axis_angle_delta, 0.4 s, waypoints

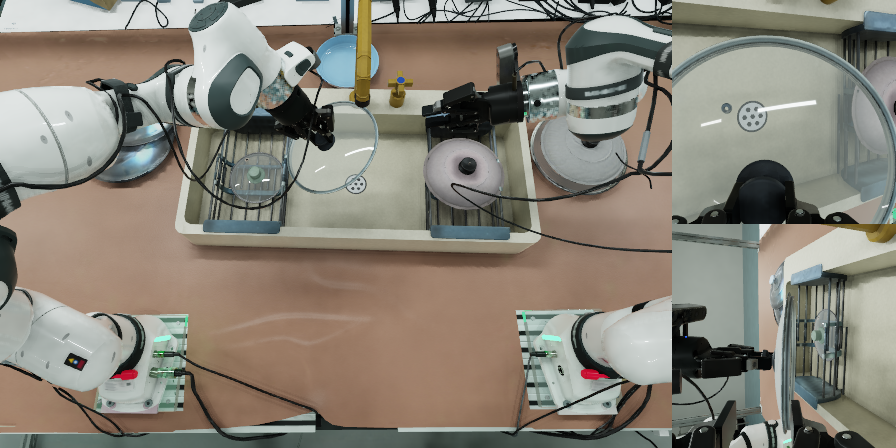R 427 -150 337, 4 94 -34, -1 -34 -94, 42. L 419 71 272, -3 -44 -90, -7 -90 44, 32. Camera -38 30 1035, 32 1 -95, 0 -100 -2

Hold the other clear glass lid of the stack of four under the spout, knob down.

right position: -0.1 -0.1 0.1; rotation: 0.85 0.44 -0.27 0.4; gripper: 4.2
left position: 1.2 -3.6 0.4; rotation: -0.70 0.31 0.64 2.7; gripper: 0.0
